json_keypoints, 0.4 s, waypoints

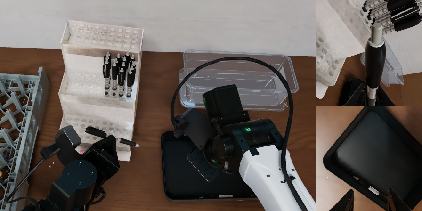R 318 -183 182, 32 6 -95, 65 -74 17, 32. L 349 18 190, 89 -36 -28, 6 -50 86, 9. Camera 2 -7 879, 53 -10 -84, -4 -100 9
{"right": {"points": [279.7, -190.1, 295.3, 300.8, -163.8, 177.2, 334.9, -202.5, 186.3]}, "left": {"points": [242.3, 60.9, 222.8, 350.4, 10.7, 202.4, 348.5, 25.5, 177.0]}}

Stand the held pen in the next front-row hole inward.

{"right": {"points": [256.5, -242.9, 265.8, 304.6, -214.0, 156.4, 306.5, -267.5, 156.2]}, "left": {"points": [288.9, 108.8, 296.3, 382.8, 42.3, 260.9, 391.1, 59.7, 255.8]}}
